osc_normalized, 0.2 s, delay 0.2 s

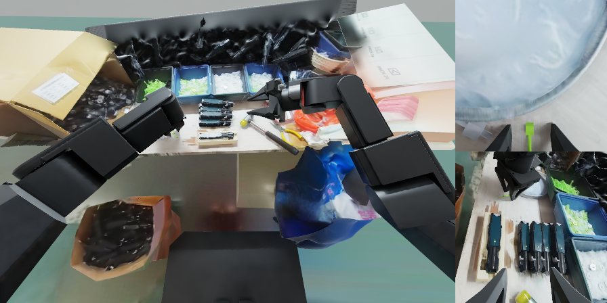R 585 -43 156, 22 87 -43, 90 -2 43, 36. L 600 225 13, 11 9 -99, 65 -76 1, 31. Base. Camera 219 24 528, 50 0 -87, 0 -100 0

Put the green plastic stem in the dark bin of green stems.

[0.000, 0.000, 0.000, 0.000, 0.000, 0.000, 0.27, 0.000, 0.000, 0.000, 0.000, 0.000, 0.000, 0.46, 0.000, 0.000, 0.000]
